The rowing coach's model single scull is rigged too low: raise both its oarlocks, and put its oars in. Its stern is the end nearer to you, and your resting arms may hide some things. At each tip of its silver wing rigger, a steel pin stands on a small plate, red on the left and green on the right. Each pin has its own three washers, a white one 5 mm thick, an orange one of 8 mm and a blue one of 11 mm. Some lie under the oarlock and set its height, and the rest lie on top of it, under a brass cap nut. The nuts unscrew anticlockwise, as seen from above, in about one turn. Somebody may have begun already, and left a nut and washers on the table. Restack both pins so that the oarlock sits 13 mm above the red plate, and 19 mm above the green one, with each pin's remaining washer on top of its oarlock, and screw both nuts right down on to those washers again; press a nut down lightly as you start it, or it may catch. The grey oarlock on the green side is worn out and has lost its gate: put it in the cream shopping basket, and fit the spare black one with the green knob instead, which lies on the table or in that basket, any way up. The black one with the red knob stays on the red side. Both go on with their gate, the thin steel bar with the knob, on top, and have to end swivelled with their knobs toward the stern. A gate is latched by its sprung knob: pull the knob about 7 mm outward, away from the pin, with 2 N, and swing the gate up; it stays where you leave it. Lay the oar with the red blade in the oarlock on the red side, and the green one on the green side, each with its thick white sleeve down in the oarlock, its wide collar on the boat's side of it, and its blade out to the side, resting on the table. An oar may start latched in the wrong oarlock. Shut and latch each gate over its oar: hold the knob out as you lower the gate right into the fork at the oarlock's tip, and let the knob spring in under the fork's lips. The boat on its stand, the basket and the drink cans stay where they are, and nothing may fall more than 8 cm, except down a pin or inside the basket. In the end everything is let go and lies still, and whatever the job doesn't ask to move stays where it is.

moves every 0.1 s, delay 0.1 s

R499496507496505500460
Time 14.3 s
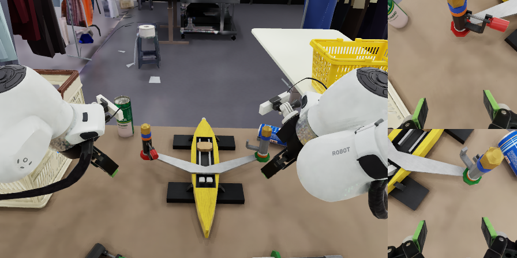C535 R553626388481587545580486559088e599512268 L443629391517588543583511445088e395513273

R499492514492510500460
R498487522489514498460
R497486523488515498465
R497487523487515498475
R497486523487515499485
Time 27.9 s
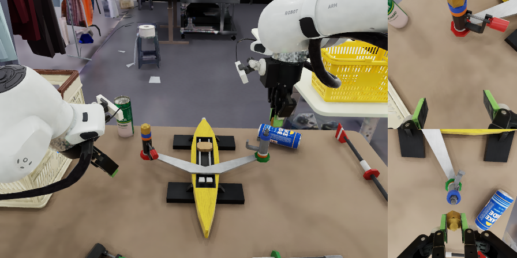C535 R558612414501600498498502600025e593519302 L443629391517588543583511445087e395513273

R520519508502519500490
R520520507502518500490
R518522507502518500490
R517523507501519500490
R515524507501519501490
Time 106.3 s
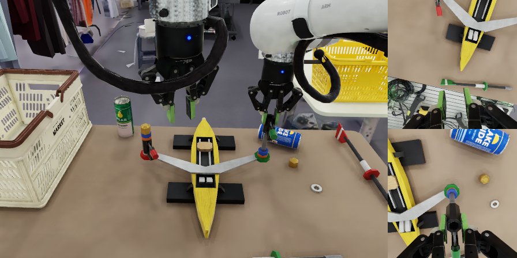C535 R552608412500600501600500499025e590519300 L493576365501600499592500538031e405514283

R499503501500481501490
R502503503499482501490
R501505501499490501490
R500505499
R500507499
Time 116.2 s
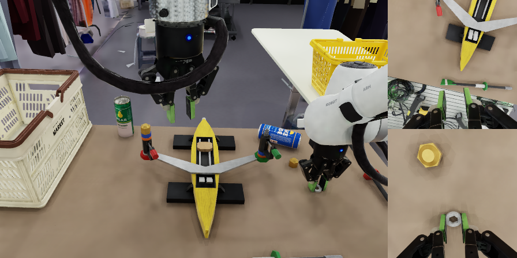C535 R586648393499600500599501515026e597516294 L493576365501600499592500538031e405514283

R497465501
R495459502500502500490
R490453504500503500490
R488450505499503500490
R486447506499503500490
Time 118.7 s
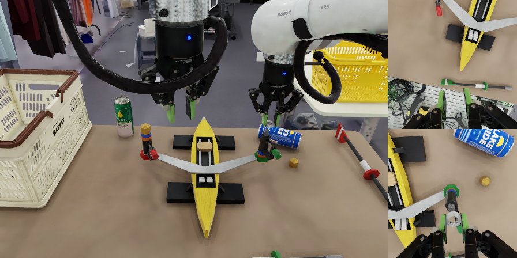C535 R552610413499600499600501499026e590519301 L493576365501600499592500538031e405514283

R498504503
hold
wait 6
R501503498
R501507497
R501508498500501499490
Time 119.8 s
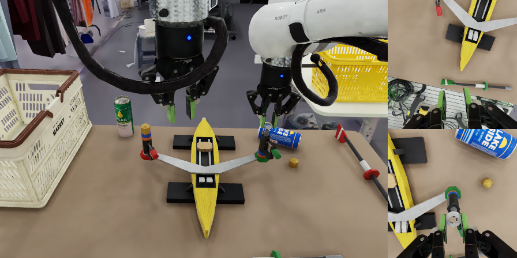C535 R552613413499600499600501499026e590520302 L493576365501600499592500538031e405514283

R501506498501493500490
R500505498501484500490
R499505497500481500490
R498504498500481500490
R501504500499481500490
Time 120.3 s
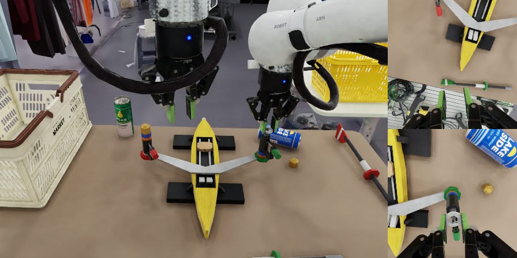C535 R552615412500600500597500524026e590520302 L493576365501600499592500538031e405514283

R503504502499482501490
R500504502499482501490
R496504501500481500490
R498505502500481500490
R500506503500481500490
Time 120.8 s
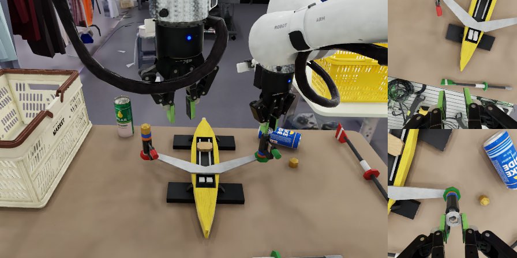C535 R552615413501600500583500555026e590520303 L493576365501600499592500538031e405514283

R501507502500490501490
R500507499
R500508499
R500508500
R500506500
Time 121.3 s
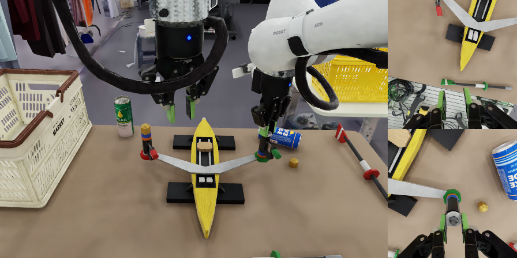C535 R552618413500600500578500562026e590520303 L493576365501600499592500538031e405514283

R500505500
R500502500
hold
hold
R500501500500500500515
R500501500500500500515
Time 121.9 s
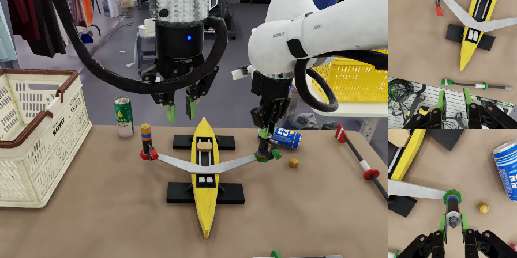C535 R552619413500600500578500562026e590520304 L493576365501600499592500538031e405514283

R500501500500500500515
R500500500500499500508
hold
hold
hold
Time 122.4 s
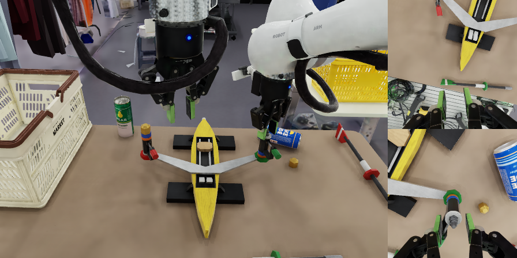C535 R552619413500600500578500563042e590520303 L493576365501600499592500538031e405514283

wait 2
R500490500
R500479500
R506471500
R511471500
R523482504499499500500
R531489505
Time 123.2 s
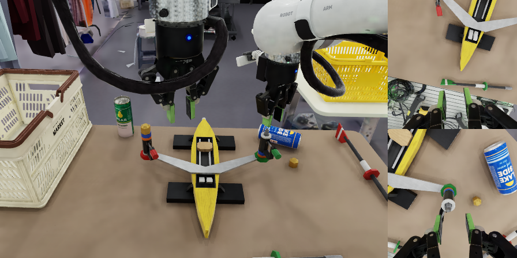C535 R556608415501600500577500564042e592519301 L493576365501600499592500538031e405514283

R525496504499499501500
R520502503500498501500
R519508502
R523521503500498500500
R520529503
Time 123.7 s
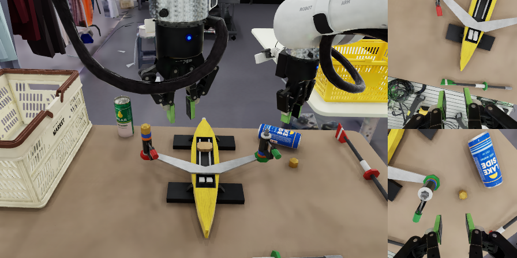C535 R570610417500600499576500566042e594519301 L493576364501600499592500538031e405514283

R507521501
R505522502500498501500
R507524501
R509533501500498500500
R505521502
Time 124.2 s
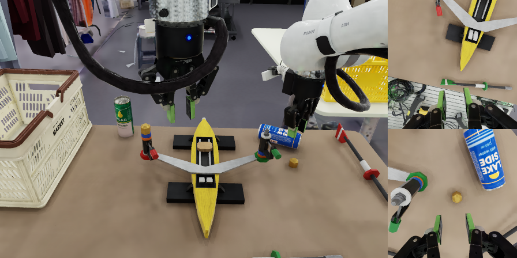C535 R574625417500600499573501568042e595520304 L493576364501600499592500538031e405514283

R503512501
R503512500
R505518500500499500500
R504515501
R503509501
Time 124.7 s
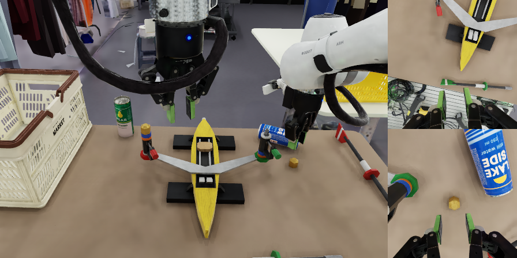C535 R576632418500600499572501569042e595522307 L493576364501600499592500538031e405514283

R502507500
R502508501500499500500
R503508501
R503508501
R502507500
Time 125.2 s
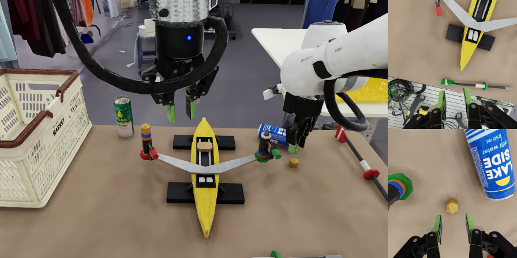C535 R577635418500600499572501569042e595523309 L493576364501600499592500538031e405514283

R501504500
hold
hold
hold
R500509498
R499517497500499501500
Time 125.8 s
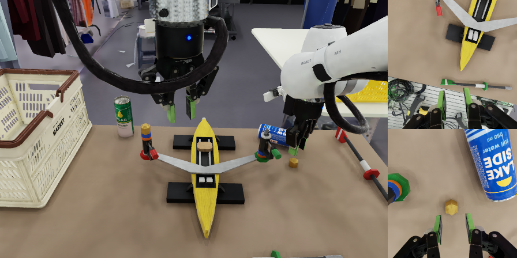C535 R577637418500600499572501569042e595523310 L493576364501600499592500538031e405514283

R499516498
R499512500
R500508500
R499511499
R499511499
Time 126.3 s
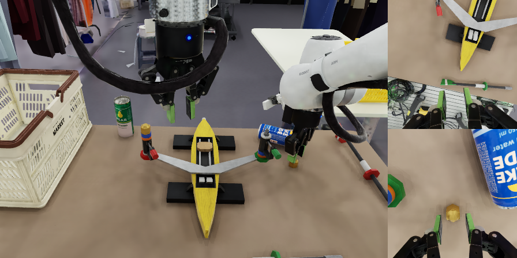C535 R577644417500600499571501570042e595524311 L493576364501600499592500538031e405514283

R500506500
R500505500
R500507500
R499508500
R499506500
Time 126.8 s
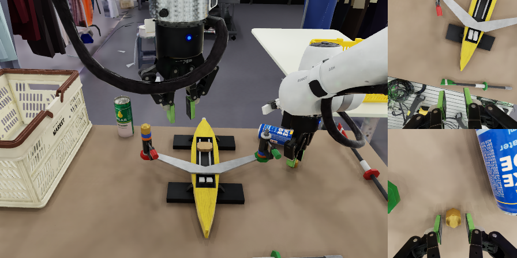C535 R577647417499600499571501570042e595525313 L493576364501600499592500538031e405514283

R500503500
R500502500500500500460
R500502500500500500460
R500501500500500500461
R500501500500500500472
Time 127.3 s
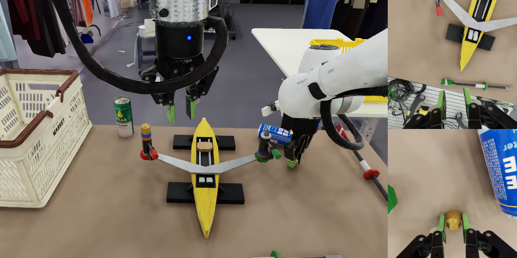C535 R577648417499600499571501570025e595525313 L493576364501600499592500538031e405514283

R500501500500500500476
R500501500500500500476
R500501500500500500476
hold
R500490500
R500480500
R498468499500496500490
R496464497500492500490
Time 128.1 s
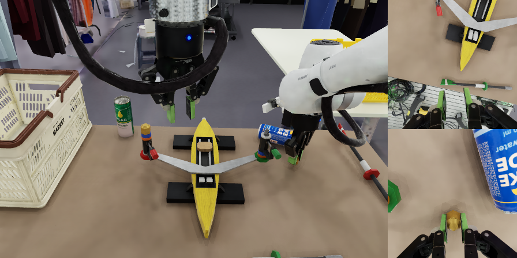C535 R577641417500600500570501572025e595524311 L493576364501600499592500538031e405514283

R492464497500487500490
R491464497499484500490
R490463497499483500490
R491463497499482500490
R490466497500482500490
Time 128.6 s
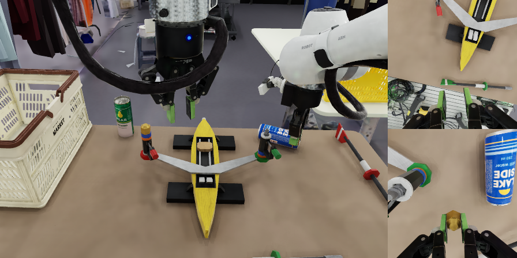C535 R573625417500600500549500587025e595520305 L493576364501600499592500538031e405514283

R489469497500483500490
R485473496499483500490
R482475495499483500490
R476480495500483500490
R476486495500486500490
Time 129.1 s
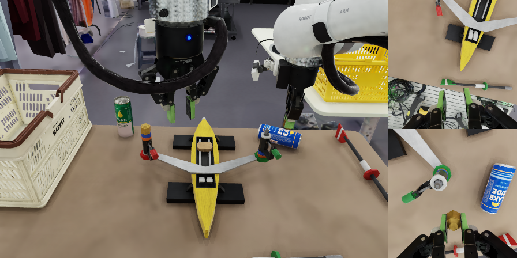C535 R563610416500600500515500599025e594519301 L493576364501600499592500538031e405514283

R480492495499489500490
R485495497499491499490
R487497498500492500490
R487498498500493500490
R490497499500494500490
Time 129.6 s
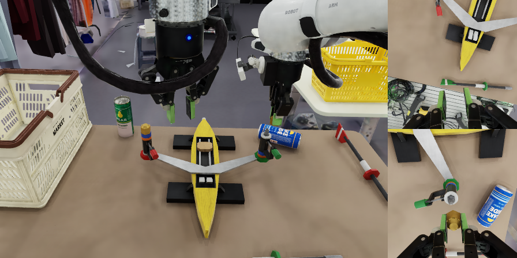C535 R554609414500600500498500600025e592519301 L493576364501600499592500538031e405514283

R495498499500497500490
R496501499
R496503499500499500490
R494505499
R495505499500498499490
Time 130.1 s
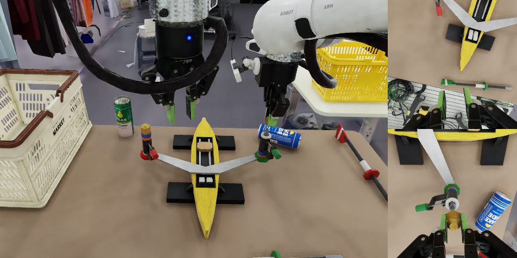C535 R551610414500600500494500600025e591519302 L493576364501600499592500538031e405514283

R497503499
R498500500
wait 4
R501503499499500501490
R501506499
R501507499499500502490
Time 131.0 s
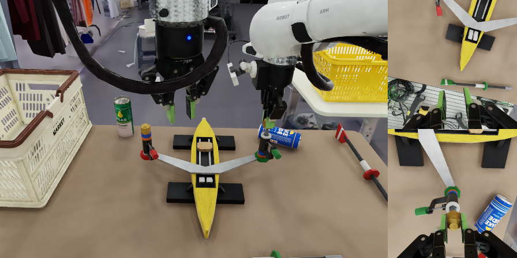C535 R551612414500600499493501600025e591520302 L493576364501600499592500538031e405514283

R499507500
R499507499
R499508500
R499505500
R500503499
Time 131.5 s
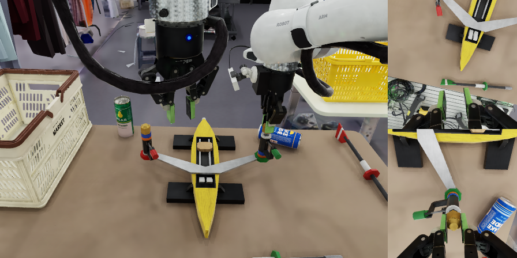C535 R551615414499600499493501600025e591520303 L493576364501600499592500538031e405514283

hold
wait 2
R500500500500508500490
R500501499500517500490
R500502499500534500490
R500504499500547500490
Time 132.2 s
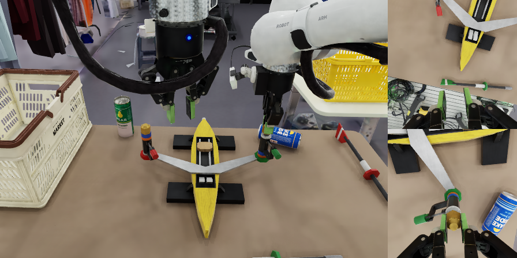C535 R551615414499600499521501598025e591520303 L493576364501600499592500538031e405514283

R500505499500551500490
R500505499500551500490
R500505499500551500490
R500505499500550500490
R500504499500550500490
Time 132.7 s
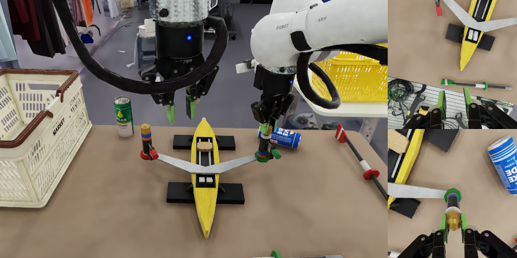C535 R552616413498600501592502539025e590520302 L493576364501600499592500538031e405514283

R500504499500551500490
R500503499499551499490
R500503499499551499490
R500503500499551499490
R500504500500550500490
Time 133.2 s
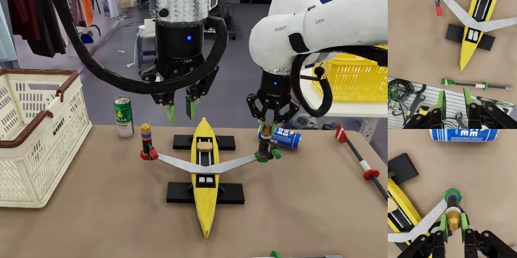C535 R551616412499600502584502446025e589520302 L493576364501600499592500538031e405514283

R500504500500550500490
R500504500500550500490
R500505500499551499490
R500505500499551500490
R500505500499538500490
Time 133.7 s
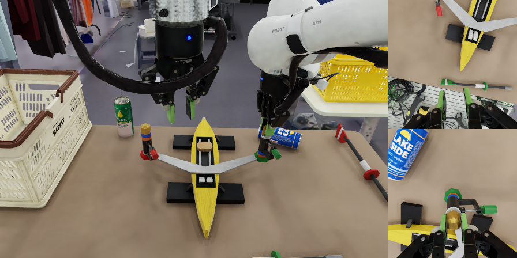C535 R551616412500600502505502400025e589520302 L493576364501600499592500538031e405514283

R500504500499525500490
R500504500499512499490
R500504500
R500504500
R500503499
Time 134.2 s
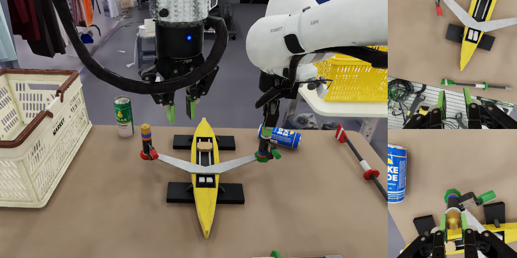C535 R550616412501600501483502401025e588520302 L493576364501600499592500538031e405514283

R500500500
hold
hold
hold
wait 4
R500500500500500500514
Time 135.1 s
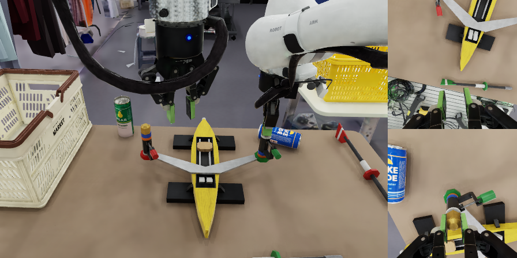C535 R550616412501600501483501401025e588520302 L493576364501600499592500538031e405514283

R500500500500500500513
R500500500501491500513
R500500500501482500506
R500500500500466501500
R501499500500452501500
